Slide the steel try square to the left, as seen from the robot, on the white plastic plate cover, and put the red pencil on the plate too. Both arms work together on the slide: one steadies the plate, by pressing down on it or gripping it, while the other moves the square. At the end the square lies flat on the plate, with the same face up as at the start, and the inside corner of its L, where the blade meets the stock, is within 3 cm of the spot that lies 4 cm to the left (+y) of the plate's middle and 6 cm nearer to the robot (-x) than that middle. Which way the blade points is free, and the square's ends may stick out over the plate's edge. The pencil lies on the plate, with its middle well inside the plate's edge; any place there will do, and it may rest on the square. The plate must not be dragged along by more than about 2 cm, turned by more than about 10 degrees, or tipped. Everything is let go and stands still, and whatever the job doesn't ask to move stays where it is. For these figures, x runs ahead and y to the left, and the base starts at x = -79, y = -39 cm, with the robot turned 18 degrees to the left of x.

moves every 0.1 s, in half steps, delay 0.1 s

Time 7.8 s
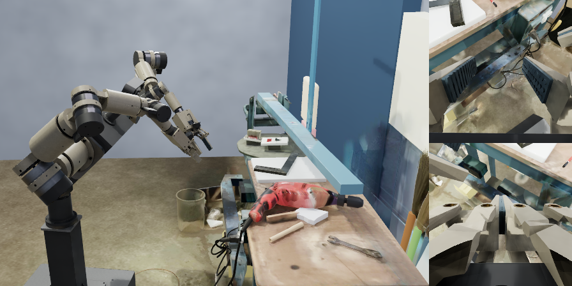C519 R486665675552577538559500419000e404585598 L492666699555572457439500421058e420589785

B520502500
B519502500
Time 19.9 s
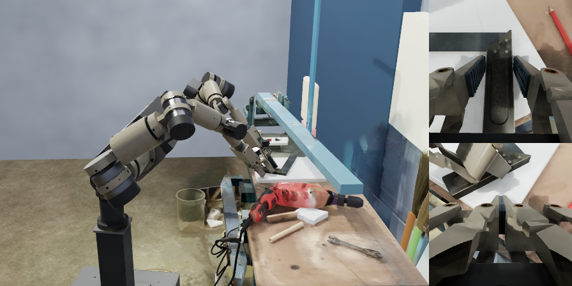C519 R547682680552577538559500419000e469592605 L559682692557579477462500407036e496610771

L500502528500508500490
L500502528500508500490
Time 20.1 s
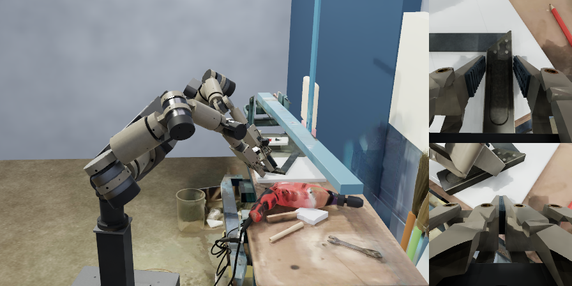C519 R547682680552577538559500419000e469592605 L559682695557578475459500409036e497608775

L500500528500508502490
L500500528500508502490
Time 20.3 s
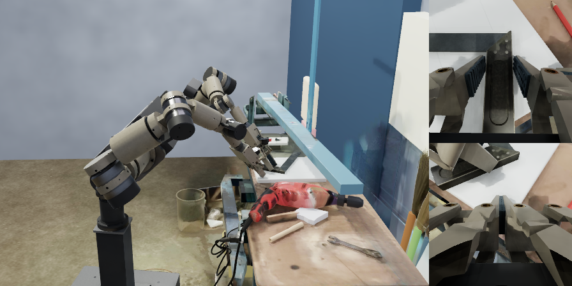C519 R547682680552577538559500419000e469592605 L559681696556578474458500409036e498606779

L500500500500500500490 B500500500
L500500500500500500490
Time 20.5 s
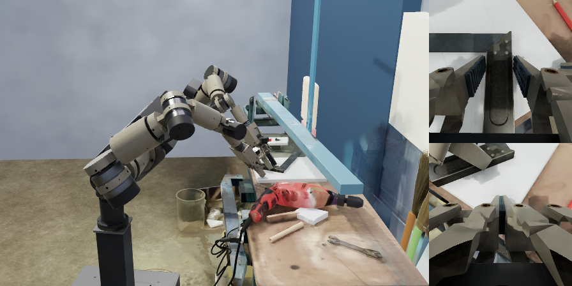C519 R547682681552577538559500419000e469592605 L559681698556579474458500409036e498606781

L496506513500508500490
L501502506
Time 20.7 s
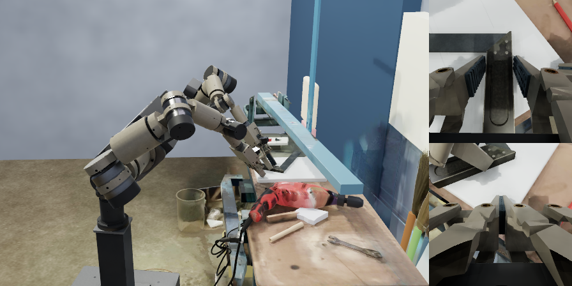C519 R547682680552577538559500419000e469592605 L558682699555579472455500411036e498606781

hold
hold
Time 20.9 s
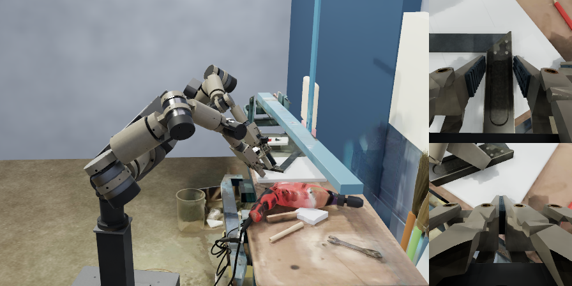C519 R547682680552577538559500419000e469592605 L558682699555579472455500411036e499605782

R500504500 L501500508
L502500514500502500490
L501500520500506500490
